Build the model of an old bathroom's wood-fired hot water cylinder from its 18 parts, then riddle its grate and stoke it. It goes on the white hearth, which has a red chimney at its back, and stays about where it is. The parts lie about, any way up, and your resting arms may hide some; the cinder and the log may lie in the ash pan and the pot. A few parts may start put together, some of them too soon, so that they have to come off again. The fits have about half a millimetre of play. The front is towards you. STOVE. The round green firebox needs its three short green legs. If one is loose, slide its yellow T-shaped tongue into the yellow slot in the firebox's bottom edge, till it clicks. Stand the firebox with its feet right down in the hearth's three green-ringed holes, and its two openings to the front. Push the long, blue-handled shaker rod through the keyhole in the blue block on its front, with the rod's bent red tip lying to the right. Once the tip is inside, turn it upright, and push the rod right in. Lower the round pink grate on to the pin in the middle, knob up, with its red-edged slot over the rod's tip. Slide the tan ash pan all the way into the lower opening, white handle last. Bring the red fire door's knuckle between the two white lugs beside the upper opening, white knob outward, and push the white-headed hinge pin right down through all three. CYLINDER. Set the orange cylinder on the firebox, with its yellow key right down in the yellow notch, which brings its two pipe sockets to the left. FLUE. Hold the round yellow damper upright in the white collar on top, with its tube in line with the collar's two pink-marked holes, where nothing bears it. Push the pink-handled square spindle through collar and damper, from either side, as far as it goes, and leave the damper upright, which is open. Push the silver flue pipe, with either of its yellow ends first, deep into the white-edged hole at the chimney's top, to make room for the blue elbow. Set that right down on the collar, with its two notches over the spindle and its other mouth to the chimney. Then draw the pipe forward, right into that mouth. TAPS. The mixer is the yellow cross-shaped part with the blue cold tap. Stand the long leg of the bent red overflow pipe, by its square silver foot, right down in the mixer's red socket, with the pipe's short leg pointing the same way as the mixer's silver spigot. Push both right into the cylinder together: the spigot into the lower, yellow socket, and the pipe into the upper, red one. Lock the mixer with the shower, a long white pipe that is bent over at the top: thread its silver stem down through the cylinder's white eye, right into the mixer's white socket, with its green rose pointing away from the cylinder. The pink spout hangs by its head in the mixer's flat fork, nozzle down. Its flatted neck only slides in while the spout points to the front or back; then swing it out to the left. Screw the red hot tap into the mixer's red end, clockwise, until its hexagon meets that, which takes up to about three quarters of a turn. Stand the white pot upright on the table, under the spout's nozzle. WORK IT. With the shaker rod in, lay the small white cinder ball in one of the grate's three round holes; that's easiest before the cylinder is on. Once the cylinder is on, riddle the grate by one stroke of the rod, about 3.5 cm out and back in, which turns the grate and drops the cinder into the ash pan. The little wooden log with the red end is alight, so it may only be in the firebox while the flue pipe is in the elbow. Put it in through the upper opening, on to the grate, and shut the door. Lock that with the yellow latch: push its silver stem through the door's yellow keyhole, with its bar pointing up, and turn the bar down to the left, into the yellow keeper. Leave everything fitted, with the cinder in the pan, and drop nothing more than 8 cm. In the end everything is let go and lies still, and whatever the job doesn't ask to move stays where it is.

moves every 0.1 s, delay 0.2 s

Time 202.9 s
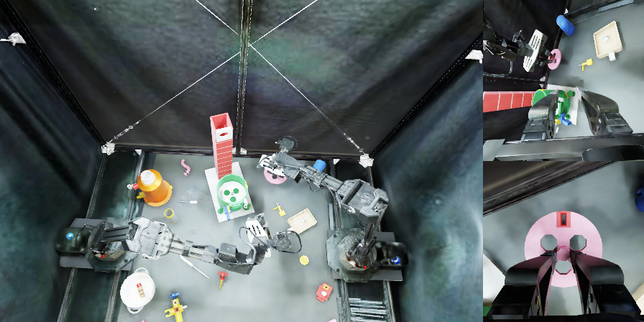C564 R549787379508597523407499536014 L533763323535554577536568436034

R502487480499488499490 L490474474501509500500
R501484478500486500490 L488469470501510499500
R500489482500490500490 L492477475500509499500
R500491483500490499490 L489477476500509500500
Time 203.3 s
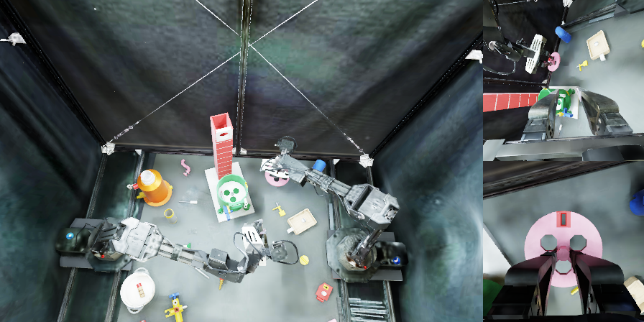C564 R550782374504597524403499522014 L530754315542553573531568433034

R499489481500488499490 L486475476500509500500
R498487478499486499490 L483470471500511500500
R499491483499490500490 L487478475500509500500
R498493483499490500490 L485479478500509500500
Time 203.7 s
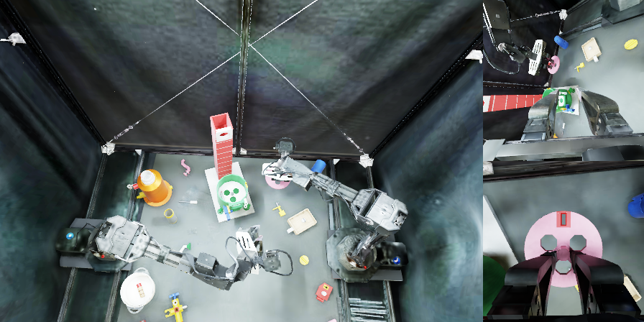C564 R549777369501597524400499509014 L526746307549553569525567430034

R497491482500488500490 L482477479501509501500
R495490478500486499490 L479472477501511500500
R497494483500490499490 L484481481500508500500
R496495483499490499490 L482481484500509500500
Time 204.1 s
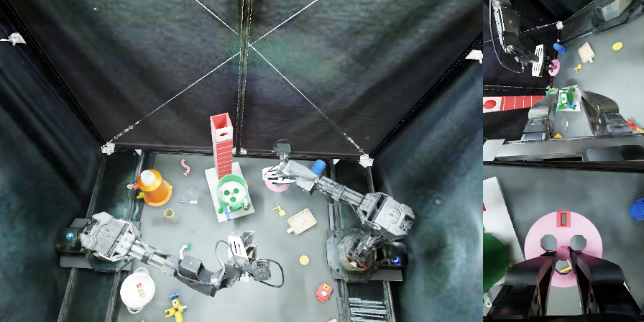C564 R548773365497597524400499495014 L521737301556552564518567429034

R495494483499488499490 L478480486501509501500
R493492480500485499490 L474473483501511500500
R494495485500489500490 L481483485500509501500
R492495485500490500490 L480484489500508501500
